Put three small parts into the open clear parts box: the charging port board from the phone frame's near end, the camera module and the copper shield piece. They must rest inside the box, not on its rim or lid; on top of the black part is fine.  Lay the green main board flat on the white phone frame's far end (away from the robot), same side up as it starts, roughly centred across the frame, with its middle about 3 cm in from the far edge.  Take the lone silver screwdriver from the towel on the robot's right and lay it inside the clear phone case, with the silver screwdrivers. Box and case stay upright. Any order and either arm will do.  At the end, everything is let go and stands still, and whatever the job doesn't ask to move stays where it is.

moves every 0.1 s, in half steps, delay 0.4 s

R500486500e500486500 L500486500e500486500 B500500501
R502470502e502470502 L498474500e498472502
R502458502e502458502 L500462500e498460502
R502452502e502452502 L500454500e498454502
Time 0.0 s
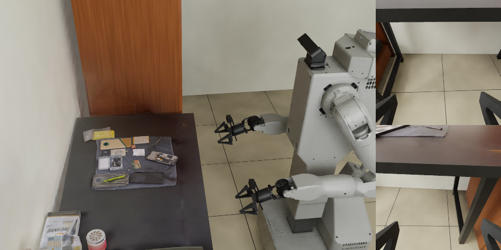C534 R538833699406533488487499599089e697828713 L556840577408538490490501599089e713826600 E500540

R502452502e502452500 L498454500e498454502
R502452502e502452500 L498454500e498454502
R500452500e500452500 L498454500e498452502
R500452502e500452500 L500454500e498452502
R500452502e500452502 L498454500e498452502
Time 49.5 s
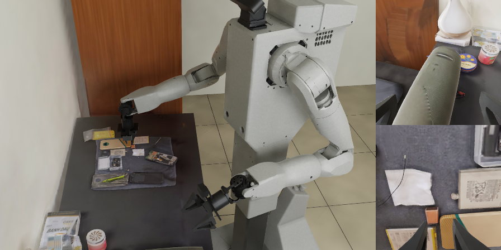C534 R426818663501600500400501493027e526744699 L499770488416538462460501591089e642756559 E500540

R507508508 L500496500
R503510503 L500496500
R502512501 L500496500
R502512501 L500496500
R501510498 L500494500
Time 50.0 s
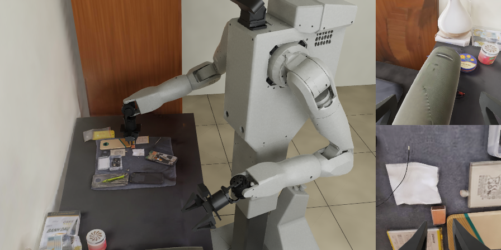C534 R427821666500600500400500494027e528744701 L499770488416538462460501591089e642756559 E500540

R501504498 L500496500
hold
R501496498 L500496500
R501496498 L500494500
R501496498 L500496500
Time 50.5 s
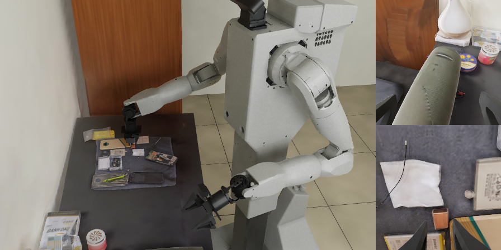C534 R428824667501600501400501495027e528744700 L499770488416538462460501591089e642756559 E500540

hold
L500496500
R500496500 L500494500
L500496500
hold
L500496500
R500496500 L500496500
L500496500
R499502502 L500496500
R499508502 L500496500
R501508503 L500496500
R503508499 L500496500
R500508500 L500496500
R500506500 L500496500
L500496500
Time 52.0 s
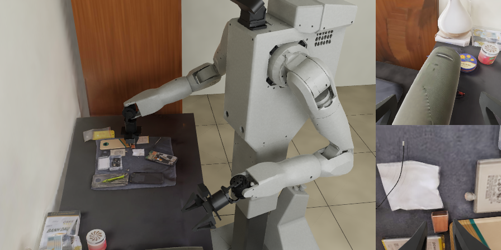C534 R428825667500600500400500496027e528745700 L499770488416538462460501591089e642756559 E500540

L500496500
R498496499 L500496500
R498496499 L500496500
L500496500
R500496500 L500496500
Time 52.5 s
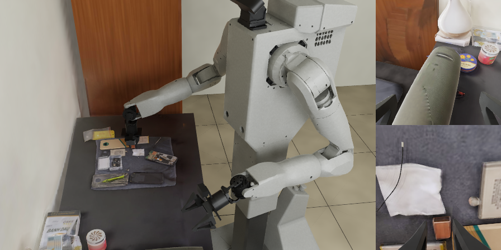C534 R428828667501600500400501496027e528745699 L499770488416538462460501591089e642756559 E500540

L500496500
L500496500
R500496500 L500496500
R500496500 L500496500
R500496500 L500496500
R500496500 L500496500
L500496500
R501500503 L500496500
R503504503 L500496500
R503504503 L500496500
L500496500
R500500500 L500496500
R500502500 L500496500
R500502500 L500496500
R500502500 L500494500
L500494500
hold
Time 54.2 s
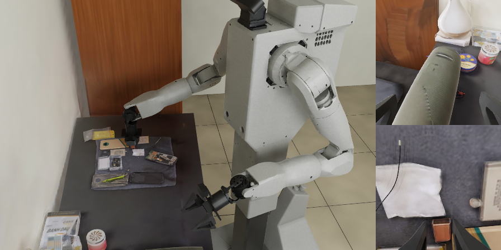C534 R428829668501600500400501496027e528745699 L499770488416538462460501591089e642756559 E500540

R501496498
R501496498
R500496500
R500496500
R501496498
R500496500
R500496500
R500496500
R500496500
R500496500
R500496500
R500496500500498500495
R500496500500498500495
R498496499500498500492
R498496499500500500492
R497496501500500500492
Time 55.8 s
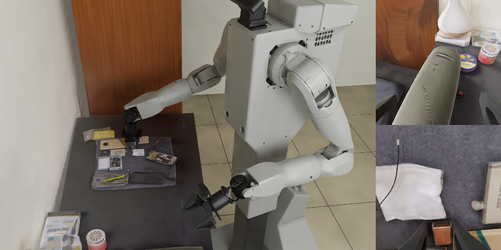C534 R428830668501600500400501495026e528746698 L499770488416538462460501591089e642756559 E500540

R499496502500500500492
R502496501500500500495
R502496501500500500495
R500496500500500500506
R498494499
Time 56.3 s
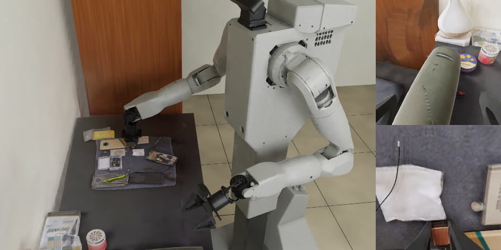C534 R428830667501600500400501495019e528746698 L499770488416538462460501591089e642756559 E500540

R500496500
hold
R500496500
R500496500
R500496500
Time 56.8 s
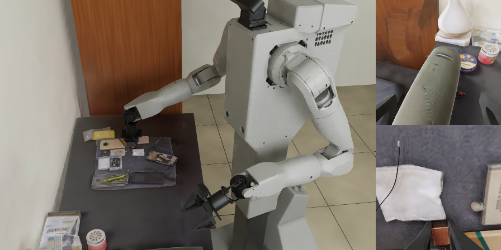C534 R428830667501600500400501495019e528746698 L499770488416538462460501591089e642756559 E500540

R500496500
R500496500
R500496500
R500496500
R500496500
R500496500
R500478500
R498460499
R489442475500496500500
R478432461500494500500
R469444442500494500500
R463456431499494502500
R464466429
R479478453
R479486453500498500500e469496482
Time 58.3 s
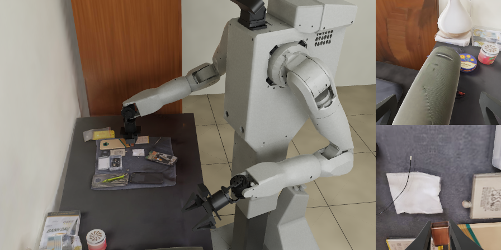C534 R427821662502600500400502491019e526745699 L499770488416538462460501592089e642756559 E500540

R476490445501496498500e461496474
R471490434501496498500
R468478455
R469484451499498502500
R477498450
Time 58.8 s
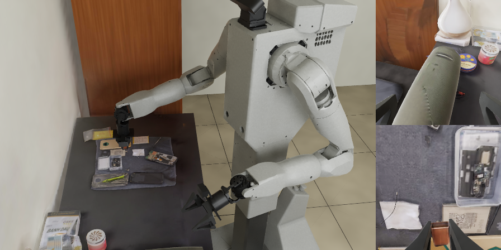C534 R421817648501600500401501487019e518745693 L499770488416538462460501592089e642756559 E500540

R480502447501496498500
R486496458e476494480
R487498470e480492486
R486506483
R485508484
